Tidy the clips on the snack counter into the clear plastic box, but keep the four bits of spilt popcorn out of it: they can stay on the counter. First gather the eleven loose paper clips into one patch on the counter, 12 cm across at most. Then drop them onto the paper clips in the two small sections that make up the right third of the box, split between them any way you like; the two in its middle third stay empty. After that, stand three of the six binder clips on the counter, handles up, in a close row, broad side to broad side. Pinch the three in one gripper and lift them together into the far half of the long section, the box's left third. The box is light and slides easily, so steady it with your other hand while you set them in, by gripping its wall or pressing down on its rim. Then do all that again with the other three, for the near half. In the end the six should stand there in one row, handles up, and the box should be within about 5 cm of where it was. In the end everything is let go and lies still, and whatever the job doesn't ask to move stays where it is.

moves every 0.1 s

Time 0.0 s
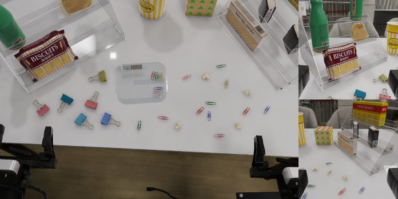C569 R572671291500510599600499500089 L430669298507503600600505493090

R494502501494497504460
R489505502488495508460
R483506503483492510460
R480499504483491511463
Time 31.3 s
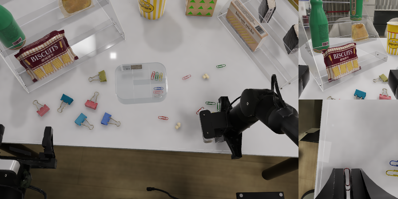C569 R547711301480598493490505599004 L430669298507503600600505493090

R500492505
R500494504
R501496503
R501498502
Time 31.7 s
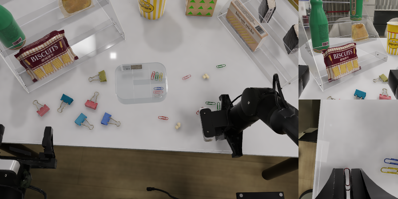C569 R547710302480598495489503599004 L430669298507503600600505493090

hold
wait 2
R498497508501502500500
R495494515501504500500
R492494528501507500500
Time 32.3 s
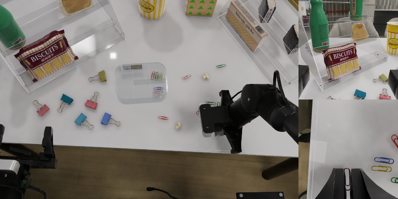C569 R546708306480598497492501600004 L430669298507503600600505493090

R491497535501508500500
R492500532501508500500
R492501529501507500500
R493501526501507500500
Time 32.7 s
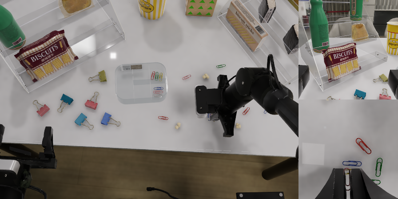C569 R544707316480598500500500600004 L430669298507503600600505493090

R494501524501506500500
R494500520501505500500
R495500517501504500500
R496500512
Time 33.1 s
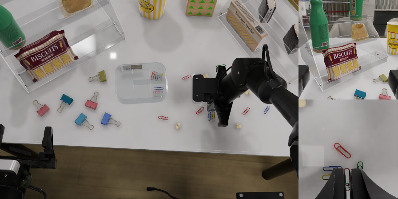C569 R542708323480598501506500600004 L430669298507503600600505493090

R497500507
R498499503
R498499502
R498499502
R499502502
R499505502
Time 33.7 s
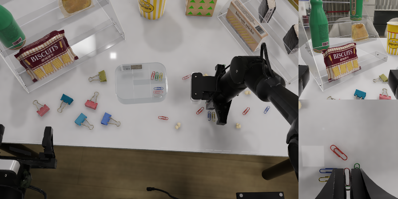C569 R542708323481598501506500600004 L430669298507503600600505493090

R499508502
R499510501
R500511501
R500509500
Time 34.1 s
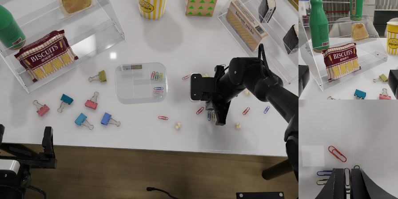C569 R542710324481598501507500600004 L430669298507503600600505493090

R500506499
R500503499
R499502499
R499502499
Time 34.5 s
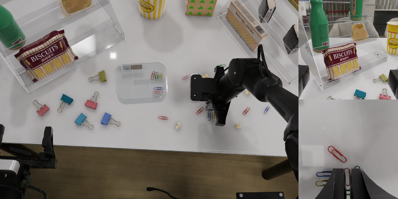C569 R542711324481598501507500600004 L430669298507503600600505493090

R499502500
hold
hold
hold
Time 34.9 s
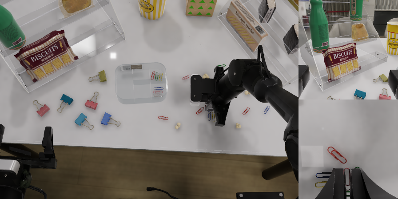C569 R542711324481598502506499600004 L430669298507503600600505493090

hold
hold
R500500500500500500514
R500500500500500500510
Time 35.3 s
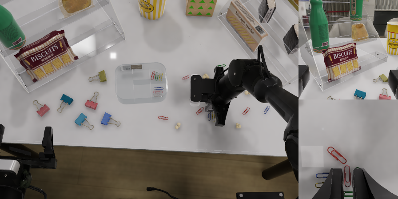C569 R542711324481598502507499600011 L430669298507503600600505493090

R500500500500500500505
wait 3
R500496499500504501500
R499492499500508501500
R499491499500515501500
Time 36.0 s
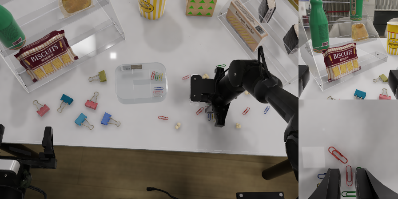C569 R542711323480598502509500600014 L430669298507503600600505493090

R499490500500521501500
R499492500500524501500
R499494501501525500500
R499494501501525500500
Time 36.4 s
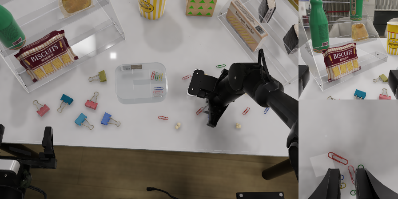C569 R541710322480598506536502593014 L430669298507503600600505493090

R499494501502525500500
R500494502502525500500
R499494502502525499500
R499494503502525499500
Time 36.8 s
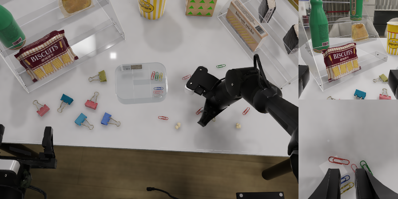C569 R540709321484598510560502580014 L430669298507503600600505493090

R499494503502524500500
R499494503503524500500
R498494503503524500500
R498494504503525500500
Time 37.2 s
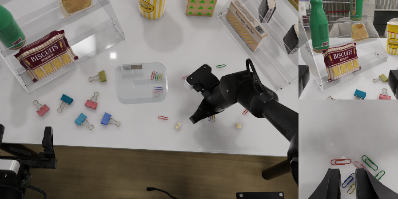C569 R539708320487598513578502563014 L430669298507503600600505493090

R498494504503525500500
R498494504503525500500
R498494505504524500500
R498494505504524500500
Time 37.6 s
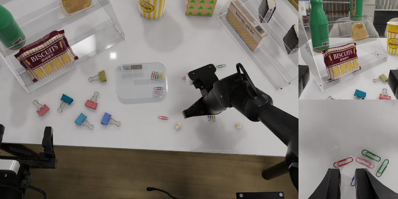C569 R538708319492599515592502539014 L430669298507503600600505493090

R499494505504524500500
R499495505504524499500
R499495505503524499500
R499495505503523499500
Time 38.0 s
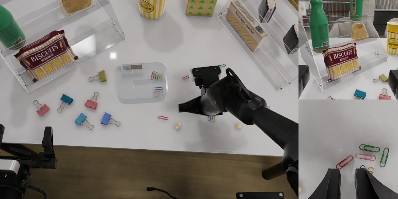C569 R537708319498598517600501508014 L430669298507503600600505493090

R499495505503523499500
R499495506503523499500
R499495506503524499500
R500496506503524499500
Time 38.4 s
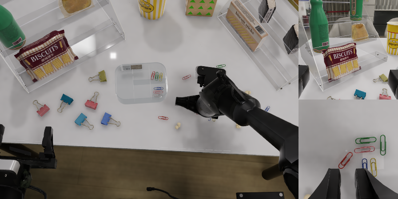C569 R536707318503598517598501480014 L430669298507503600600505493090

R500496507503524498500
R500496507502523498500
R500496507502523498500
R501496506502523498500
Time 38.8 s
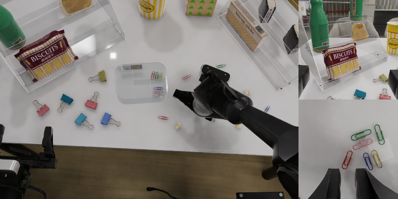C569 R534707318507599516590501457014 L430669298507503600600505493090

R502496506503523498500
R502496506503523498500
R502495506503523497500
R503495506502515497500
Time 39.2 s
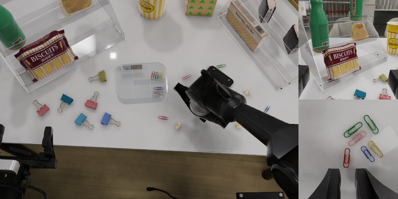C569 R533707318511599513573501432014 L430669298507503600600505493090

R504495506502507497500
R505496506502501497500
R505496506503500497500
R505496506503499497500
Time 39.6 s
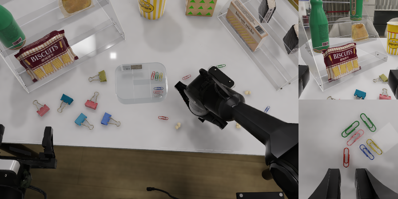C569 R533707318512599513570501429014 L430669298507503600600505493090

R505496506502499497500
R504497505502499497500
R503497504
R502499502
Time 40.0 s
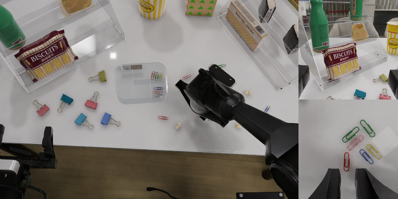C569 R535706320514598514571500430014 L430669298507503600600505493090

hold
hold
hold
R502507504
R504514507501500501500
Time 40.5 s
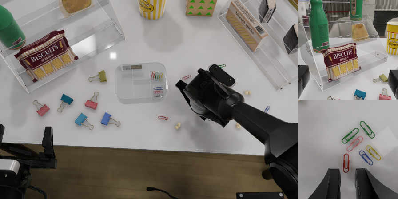C569 R535707320515598514571500430014 L430669298507503600600505493090

R505518508
R504518508502500503500
R504516504
R503514502
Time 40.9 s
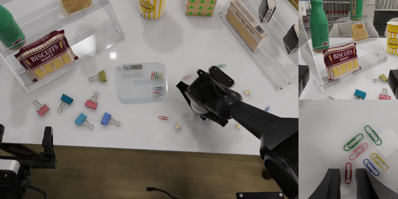C569 R536712321514598515572501430014 L430669298507503600600505493090

R502511501
R503509501
R503506501500500501495
R503504501500501501495
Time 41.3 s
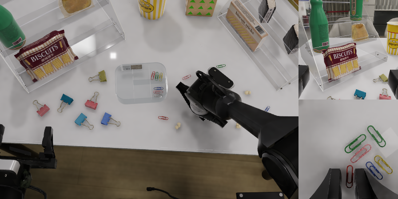C569 R535714322513598516572501430011 L430669298507503600600505493090

R503504500500501500495
R503504500500501500495
R503504500500500500495
R502504499
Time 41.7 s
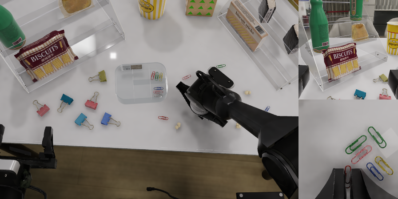C569 R535714322513598516572502430004 L430669298507503600600505493090

R503503499
R503503499
R503492499499500500508
R503480499
R502481499
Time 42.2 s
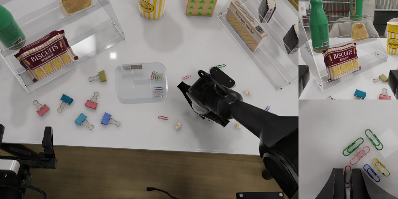C569 R537713322514598515572501430004 L430669298507503600600505493090

R499484499
R497488501
R496490501
R496490501
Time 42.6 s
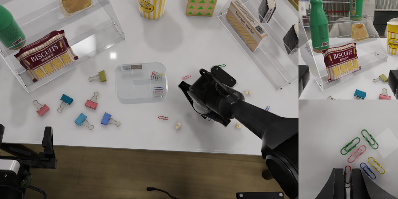C569 R537712321514598515572500430004 L430669298507503600600505493090

R496490501
R497492501
R498496501
R499498500
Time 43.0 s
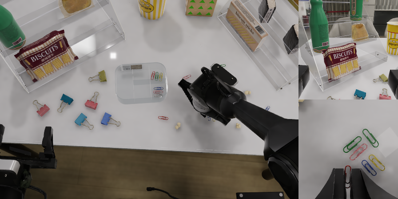C569 R536710322513598515571501430004 L430669298507503600600505493090

hold
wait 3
R502498497500496500500
R506495493500492500500
R509496490500485499500
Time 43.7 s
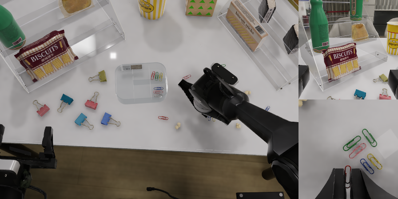C569 R537708321512598516575501434004 L430669298507503600600505493090

R511500488500480499500
R513503487500477499500
R513503487500475499500
R514504486500475499500
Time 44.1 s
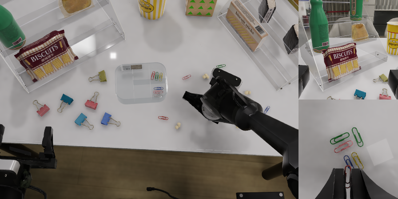C569 R541707316509598518589500455004 L430669298507503600600505493090

R513505486501476499500
R509506490501483500500
R507507492500483500500
R505508494500484501500
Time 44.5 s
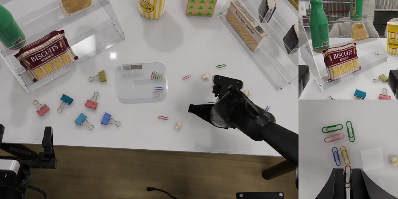C569 R545707312506598520597499476004 L430669298507503600600505493090

R505509494500484501500
R503510496500489501500
R502511497500493501500
R501512498501495501500
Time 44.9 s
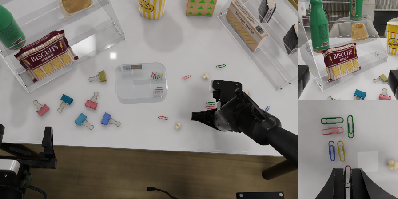C569 R546709310504598520599499489004 L430669298507503600600505493090

R501513498501496501500
R501511499500497501500
R500508500
R500507501
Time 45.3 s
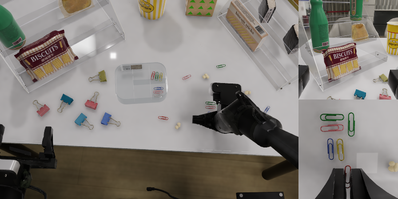C569 R547710309503598520600499492004 L430669298507503600600505493090

R500507500
R500507500
R500507500
R499506500
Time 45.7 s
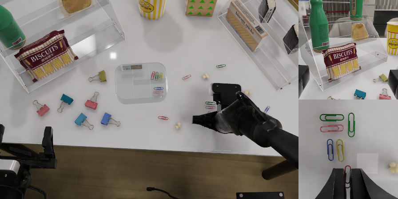C569 R547711309502598520600499492004 L430669298507503600600505493090

R499504500
R500503500
hold
hold
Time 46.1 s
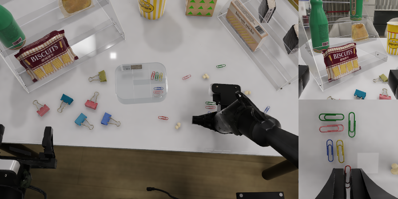C569 R547712309502598520600500492004 L430669298507503600600505493090

hold
hold
R500500500500500500515
R500499500500500500515
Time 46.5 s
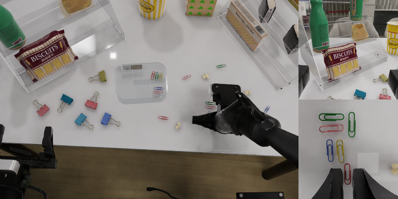C569 R547712309502598520600500492013 L430669298507503600600505493090

R500500500500500500509
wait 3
R502492501500504500500
R505485502500508500500
R515480507500516500500
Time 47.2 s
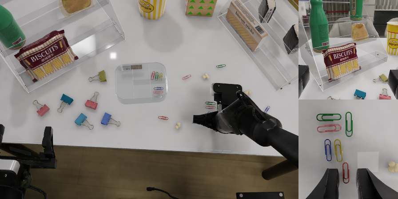C569 R548710309503598519599499488017 L430669298507503600600505493090

R523478513501522500500
R531482517501524500500
R532487517501521500500
R530490516501518500500
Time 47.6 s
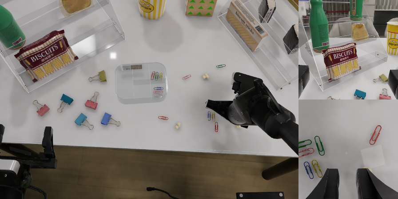C569 R557706314507598518594500465017 L430669298507503600600505493090

R525493514501516500500
R520496511500515500500
R516499509500513500500
R514499507500511499500
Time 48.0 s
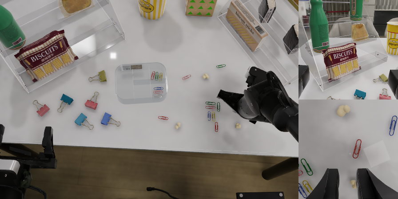C569 R563706317509598517587500451017 L430669298507503600600505493090

R511499506500508499500
R510499506500509499500
R510499506500510499500
R510499505500512498500
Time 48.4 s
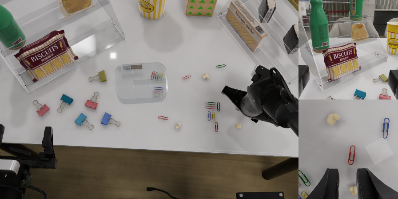C569 R565707318511598516581501442017 L430669298507503600600505493090

R510499505500512498500
R509498504500509498500
R507497504500505498500
R505497503
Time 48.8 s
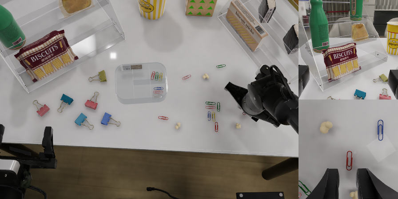C569 R567707319512598515576501435017 L430669298507503600600505493090

R504497502
R504496501
R504496501
R503497501
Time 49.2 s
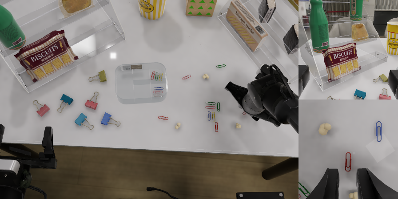C569 R567707319513598515576500434017 L430669298507503600600505493090

R502497501
R501498501
hold
hold
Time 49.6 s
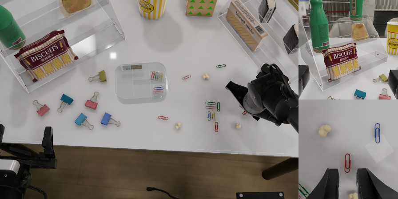C569 R568707320514598515575499434017 L430669298507503600600505493090

hold
R503506504501500501500
R506513508
R506518508501500502500
R503520507
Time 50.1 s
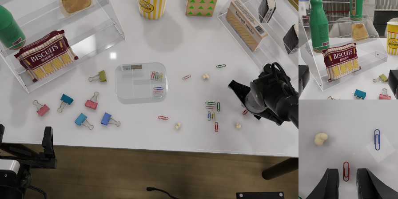C569 R570710321513598515574500433017 L430669298507503600600505493090

R501517504
R499515500
R499513499
R499511499
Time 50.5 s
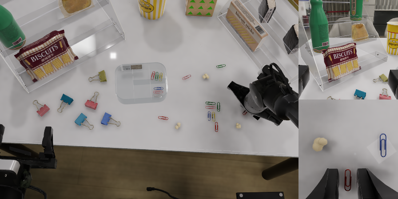C569 R570713322513598516575501434017 L430669298507503600600505493090

R499508499500499501495
R499506498500499501495
R499505498500499501495
R499504498500500501495
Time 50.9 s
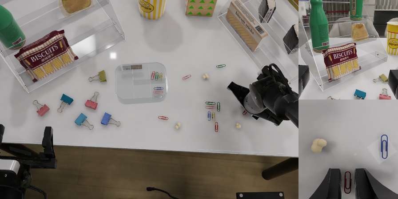C569 R570714322513598516575501434011 L430669298507503600600505493090

R498504498500500501495
R498504498500500501495
R498504498500499501495
R499504497
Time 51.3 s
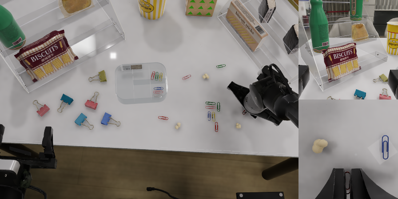C569 R570714323512598517575502434003 L430669298507503600600505493090

R499504497
R499503497
R499503498
R499492497499501500508
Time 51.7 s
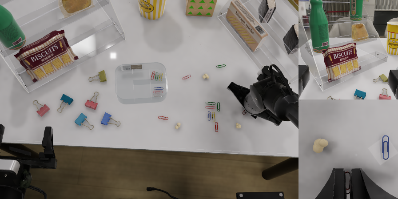C569 R570714323512598517575502434003 L430669298507503600600505493090

R499481497
R499482497
R499485499
R499489503
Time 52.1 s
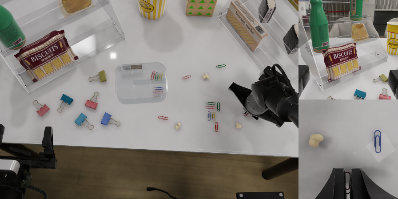C569 R570712321512598515575501433004 L430669298507503600600505493090

R498491504
R498491504
R498491504
R499493504
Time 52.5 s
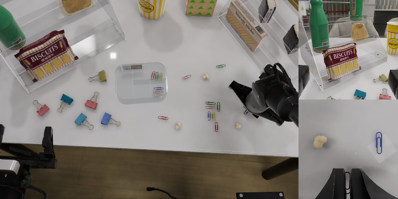C569 R570710322512598516575502433004 L430669298507503600600505493090

R499496502
R499498501
hold
hold
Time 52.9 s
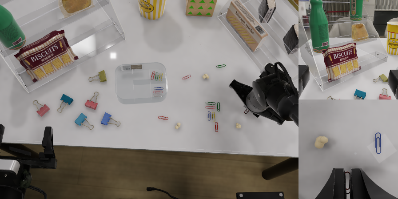C569 R570709322512598516574501433004 L430669298507503600600505493090

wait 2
R493497499500495500500
R487495498500491500500
R477495497500484499500
R471496497500479499500
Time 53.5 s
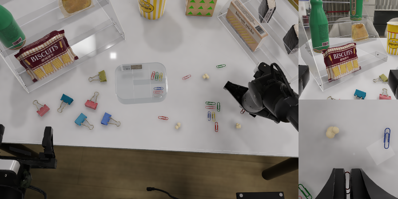C569 R566708321511598517582501442004 L430669298507503600600505493090

R464498496500476499500
R459499495500475499500
R471499496500483499500
R471500497501484500500
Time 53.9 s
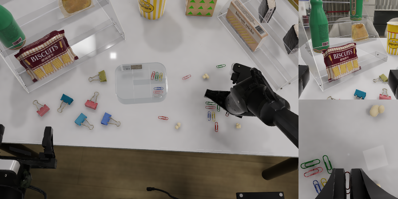C569 R555707320507598519593500464004 L430669298507503600600505493090

R471501497501484500500
R472502497500485500500
R474503498500485500500
R478505499500485500500
